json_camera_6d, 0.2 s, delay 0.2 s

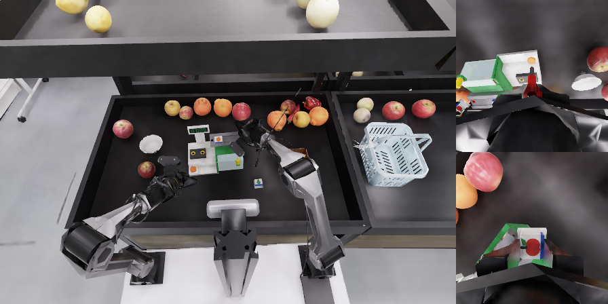R 86 -64 1139, -2 6 100, 69 72 -4, 30. L -178 93 991, 7 -10 99, -100 -4 7, 12. Camera 1084, -2 -54 -84
{"right": {"position": [0.086, -0.064, 1.139], "rotation": [0.723, -0.689, 0.056, 0.691, 0.722, -0.035], "gripper": 0.030}, "left": {"position": [-0.178, 0.093, 0.991], "rotation": [-0.029, 0.995, 0.099, -0.997, -0.035, 0.068], "gripper": 0.012}}

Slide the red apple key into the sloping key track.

{"right": {"position": [0.087, -0.065, 1.153], "rotation": [0.727, -0.686, 0.040, 0.687, 0.726, -0.036], "gripper": 0.000}, "left": {"position": [-0.178, 0.093, 0.991], "rotation": [-0.030, 0.995, 0.097, -0.997, -0.037, 0.067], "gripper": 0.000}}
